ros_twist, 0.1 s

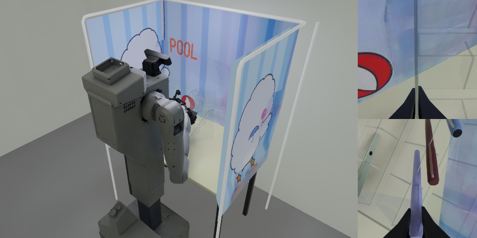R 486 -3 171, 63 8 -78, 78 3 63, 11. L 649 221 159, 82 -47 -34, -50 -87 1, 4. Camera -836 -994 1319, 63 54 -56, 65 -76 0

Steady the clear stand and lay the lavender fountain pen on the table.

right_twist: {linear: {x: -0.058, y: -0.054, z: 0.091}, angular: {x: 0.00, y: 0.00, z: 0.00}}
right_gripper: {position: 0.003}
left_twist: {linear: {x: 0.000, y: 0.000, z: 0.000}, angular: {x: 0.00, y: 0.00, z: 0.00}}
left_gripper: {position: 0.000}
